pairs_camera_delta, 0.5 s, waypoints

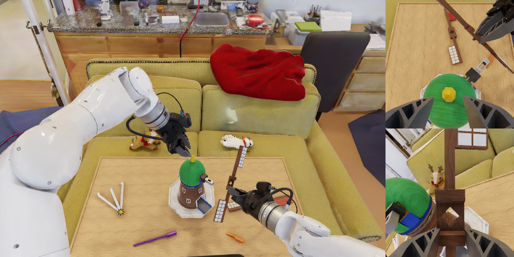R 133 214 883, -54 -26 80, 75 28 60, 26. L -18 73 851, 52 62 59, 1 68 -73, 29. Camera 979, 2 -74 -68

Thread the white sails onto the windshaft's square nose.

R: position x=-33 y=+6 z=-19 rotation rx=+9.3 ry=-7.4 rz=+4.0 grip=-26 | L: position x=+0 y=+0 z=+0 rotation rx=+0.0 ry=-0.1 rz=+0.0 grip=+1
